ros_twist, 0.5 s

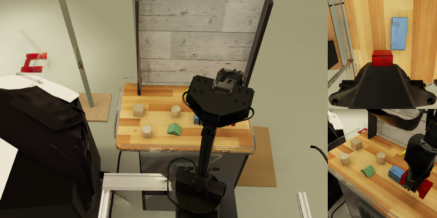R 235 -86 74, 0 0 -100, 100 -8 0, 29. Camera -298 70 809, 60 2 -80, 2 -100 0

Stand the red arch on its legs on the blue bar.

twist: {linear: {x: 0.055, y: 0.068, z: 0.001}, angular: {x: -0.02, y: -0.04, z: -0.08}}
gripper: {position: 0.000}
